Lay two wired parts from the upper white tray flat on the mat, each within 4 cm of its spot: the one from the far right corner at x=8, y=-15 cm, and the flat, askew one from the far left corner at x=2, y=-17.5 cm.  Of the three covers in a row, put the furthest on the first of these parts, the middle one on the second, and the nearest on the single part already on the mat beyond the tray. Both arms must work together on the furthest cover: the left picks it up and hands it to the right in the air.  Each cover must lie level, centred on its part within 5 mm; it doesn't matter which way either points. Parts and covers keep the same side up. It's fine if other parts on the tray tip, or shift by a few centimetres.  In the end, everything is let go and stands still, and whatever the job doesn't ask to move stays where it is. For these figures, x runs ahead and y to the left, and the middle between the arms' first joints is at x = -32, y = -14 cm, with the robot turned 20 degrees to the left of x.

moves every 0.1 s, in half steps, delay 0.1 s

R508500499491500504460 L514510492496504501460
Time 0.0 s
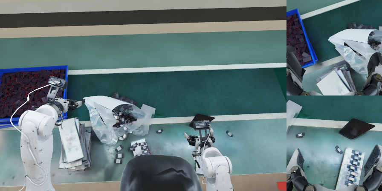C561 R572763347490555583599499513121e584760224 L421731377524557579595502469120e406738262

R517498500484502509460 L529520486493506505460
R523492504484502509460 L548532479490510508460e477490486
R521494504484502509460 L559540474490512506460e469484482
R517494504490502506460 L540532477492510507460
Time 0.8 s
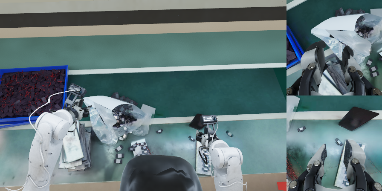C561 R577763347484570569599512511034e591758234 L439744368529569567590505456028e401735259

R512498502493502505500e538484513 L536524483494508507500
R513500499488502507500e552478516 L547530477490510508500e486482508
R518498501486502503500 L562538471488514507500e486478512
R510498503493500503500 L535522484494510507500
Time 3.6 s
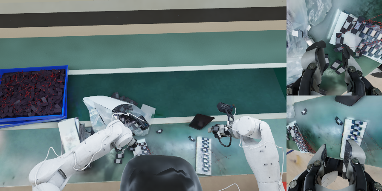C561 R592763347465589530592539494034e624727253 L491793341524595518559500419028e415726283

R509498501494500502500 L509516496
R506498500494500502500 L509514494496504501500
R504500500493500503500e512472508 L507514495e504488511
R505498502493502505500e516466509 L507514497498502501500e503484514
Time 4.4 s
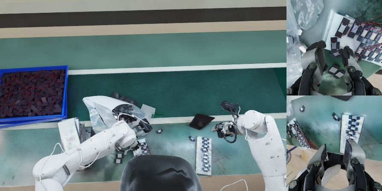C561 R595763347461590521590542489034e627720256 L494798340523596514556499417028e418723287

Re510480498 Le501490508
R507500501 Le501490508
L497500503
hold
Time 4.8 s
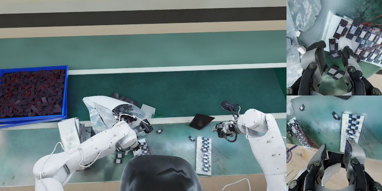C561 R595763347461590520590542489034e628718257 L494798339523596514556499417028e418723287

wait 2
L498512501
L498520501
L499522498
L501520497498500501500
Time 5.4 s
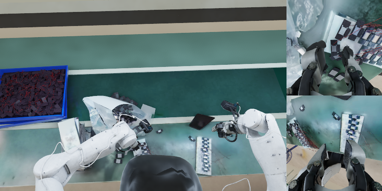C561 R595763348461590521590542489034e628718257 L494801340523596514556499417028e418723287

L501514497
L501514497e505494507
L501516497e505494507
L498516501
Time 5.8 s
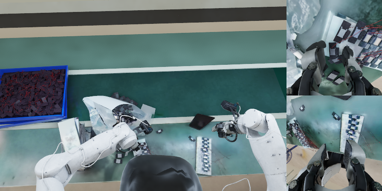C561 R595763348461590521590542489034e628718257 L494804340522596514556499417028e419723287

L500508500
L502504499
hold
hold
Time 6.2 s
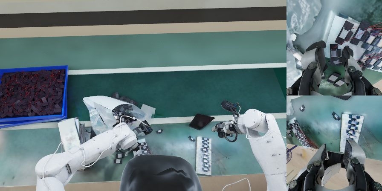C561 R595763348461590521590542489034e628718257 L494805340522597514556499417028e419723288

L503502497
L503502497
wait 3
L499500498500500500492
L499500498500500500492
L500500500500500500484
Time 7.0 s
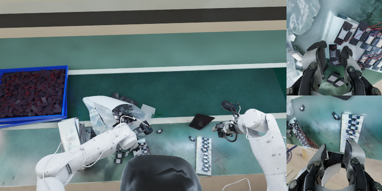C561 R595763348461590521590542489034e628718257 L494805340522597514556499417021e419723288

L498500501500500500486
L498500501500500500488
L498500501500500500492
L498500501500500500492
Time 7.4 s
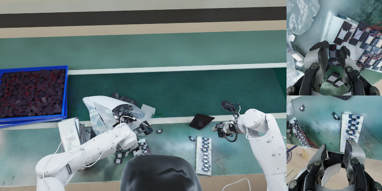C561 R595763348461590521590542489034e628718257 L494805340522597514556499417017e419723288

L498484501500500500492
L498466501
L505442502
L511428500
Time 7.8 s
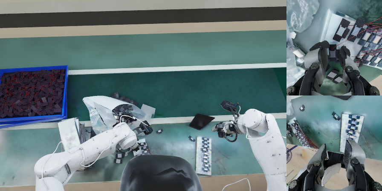C561 R595763348461590521590542489034e628718257 L494800339522597513556498417017e418722288

L510450503
L502480506
L496496501
hold
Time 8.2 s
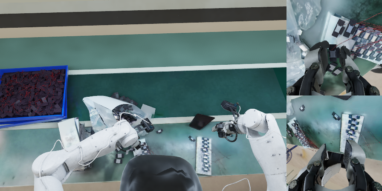C561 R595763348461590521590542489034e628718257 L495794339522597514556499417017e418719289

hold
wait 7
L527494487
L553488472
L549490476
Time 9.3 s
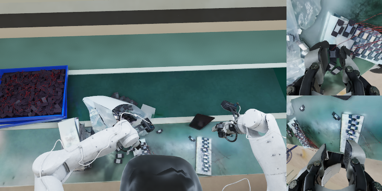C561 R595763348461590521590542489034e628718257 L500792337522597514557499418017e420719290

L546498475
L553502470e538490519
L571504461e548490522
L539502480
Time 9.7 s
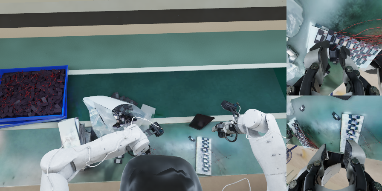C561 R595763348461590521590542489034e628718257 L510792331522597514557498418017e426720292

L540504477
L552504473
L569504462e555496514
L543506474e538488513
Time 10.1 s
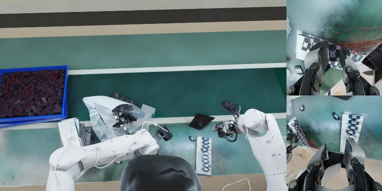C561 R595763348461590521590542489034e628718257 L520792325523596513557498418017e434719294

L541504479
L552506475
L569506462
L542506475
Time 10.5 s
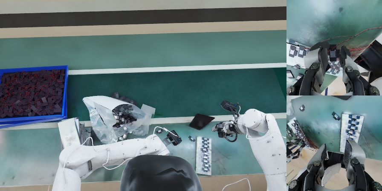C561 R595763348461590521590542489034e628718257 L531792320523596514556499417017e442719296

L540510475e543492504
L552516473e555494502
L566514465
L550530474
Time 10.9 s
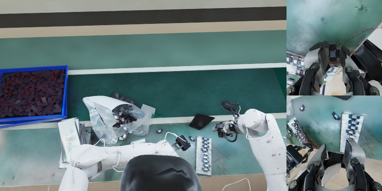C561 R595763348461590521590542489034e628718257 L541794315522596514556499417017e451719295

L531544481501500502490
L518546486
L515532490
L506528493
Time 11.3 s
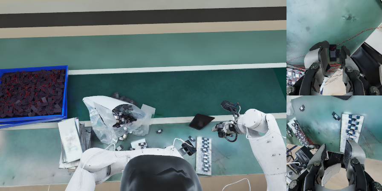C561 R595763348461590521590542489034e628718257 L546801312522597514557499418017e458722293

L503526497
L501526497
L503520497
L501520497
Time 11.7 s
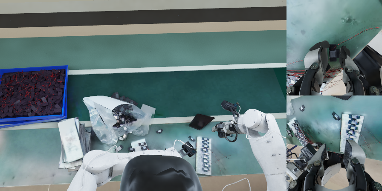C561 R595763348461590521590542489034e628718257 L546805312522597514557499418017e459723292

L501514497
L501514497
L501516497
L501516497
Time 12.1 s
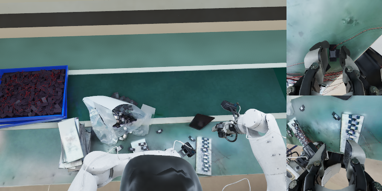C561 R595763348461590521590542489034e628718257 L546808312522597514557499418017e460724291

L501510497
L503504497
L503502497
L503504497
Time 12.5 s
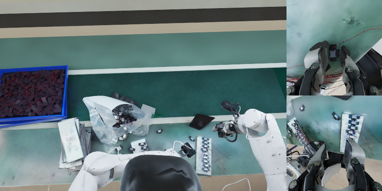C561 R595763348461590521590542489034e628718257 L546809312522597514557499418017e460725291

L501504497
L501504497
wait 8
L500500500500500500514
L500500500500500500507
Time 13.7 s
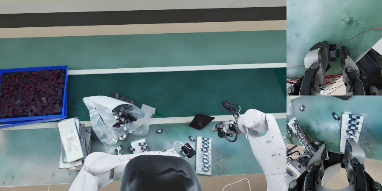C561 R595763348461590521590542489034e628718257 L546809312522597514556499417019e460725290

hold
hold
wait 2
L500480500
L500460500
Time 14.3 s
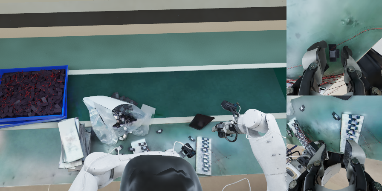C561 R595763348461590521590542489034e628718257 L546809311521597513556499417024e459724291

L479442517501510497500
L455438533501518497500
L439460546501516497500
L440480544501514497500
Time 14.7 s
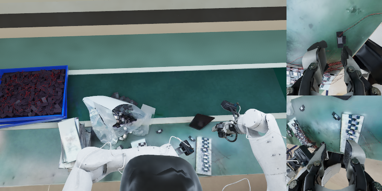C561 R595763348461590521590542489034e628718257 L539799316524597511547498412024e451720295

L437492542502514499500
L457492532502510499500
L457492532501510497500
L449494533501514497500
